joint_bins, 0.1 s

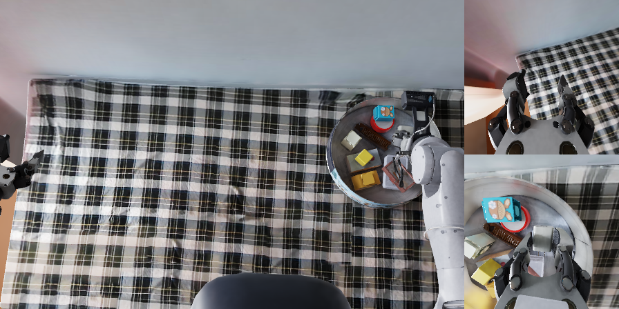R joints -54 -55 66 -71 -50 6 57, 555 -359 29, 51 2 -86, 4 -100 0, 39. L joints 121 -39 -125 -109 31 -21 -31, 409 467 217, 82 -21 -53, -26 -97 -1, 60. Camera 187 30 1256, 23 2 -97, 8 -100 0

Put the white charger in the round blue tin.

128 128 128 128 128 128 129 110 128 128 128 128 128 128 128 126
